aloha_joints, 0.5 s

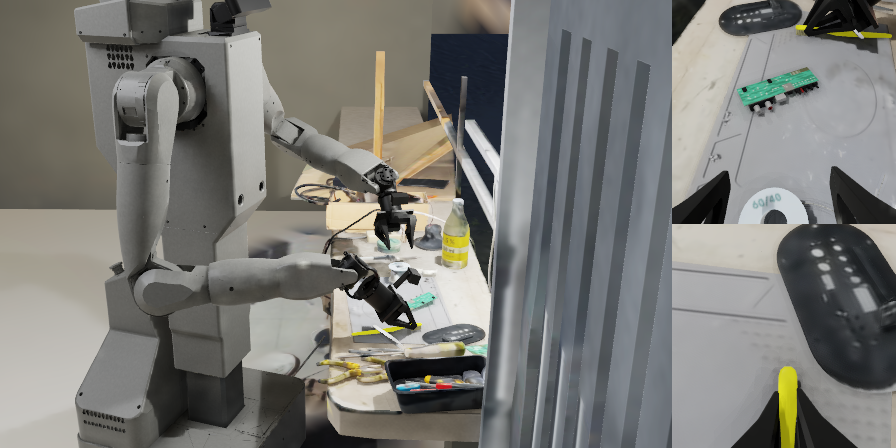R joints -1 -13 22 98 -4 -49 11, 573 -47 18, 61 36 -70, 51 -86 0, 10. L joints -8 55 -17 -114 29 25 32, 471 207 114, 43 -68 -59, -84 -54 1, 61. Camera 977 -1649 872, -33 88 -34, 94 35 0
[-0.136, 0.960, -0.301, -1.982, 0.504, 0.444, 0.564, 0.68, -0.021, -0.223, 0.386, 1.719, -0.075, -0.851, 0.188, 0.12]

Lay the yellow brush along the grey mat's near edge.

[-0.136, 0.960, -0.301, -1.982, 0.504, 0.444, 0.564, 0.69, -0.005, -0.198, 0.424, 1.760, -0.093, -0.885, 0.117, 0.04]
